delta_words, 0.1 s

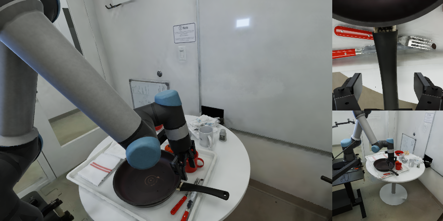R 24 459 441, 15 99 -8, 56 -2 83, 57. Camera 611, -5 43 90, 99 12 0

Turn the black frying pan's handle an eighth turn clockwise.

R right 10 down 33 near 3 tipnear 1 ccw 5 close 1
